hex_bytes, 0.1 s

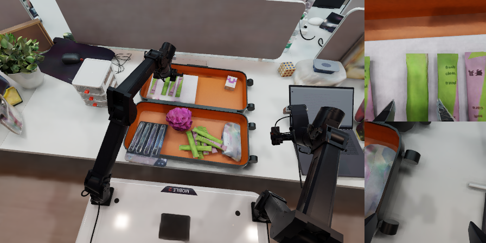R 387 655 354, -4 83 56, 100 0 7, 88. L -63 769 729, 7 89 46, 98 2 -18, 34. Camera 842, 2 85 52, 100 -2 0

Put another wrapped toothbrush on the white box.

8008008008008008000007848AC77176F7E393D9C7
